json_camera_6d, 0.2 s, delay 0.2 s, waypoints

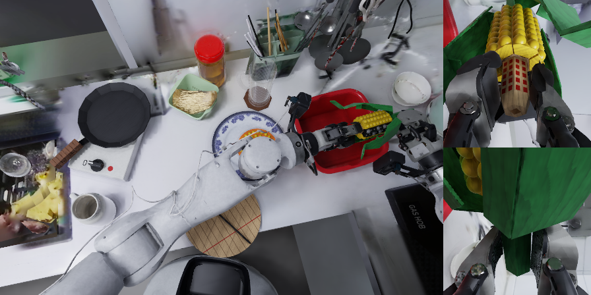R 439 -77 725, -39 -84 37, 13 -45 -88, 24. L 309 -40 693, 94 -28 22, 13 -31 -94, 22. Camera 841, 0 -33 -95
{"right": {"position": [0.439, -0.077, 0.725], "rotation": [-0.912, 0.294, -0.286, 0.131, -0.452, -0.882], "gripper": 0.024}, "left": {"position": [0.309, -0.040, 0.693], "rotation": [-0.329, -0.910, 0.251, 0.127, -0.306, -0.943], "gripper": 0.022}}

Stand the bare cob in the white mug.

{"right": {"position": [0.439, -0.076, 0.726], "rotation": [-0.911, 0.295, -0.287, 0.131, -0.453, -0.882], "gripper": 0.000}, "left": {"position": [0.293, -0.035, 0.690], "rotation": [-0.331, -0.911, 0.248, 0.132, -0.305, -0.943], "gripper": 0.000}}
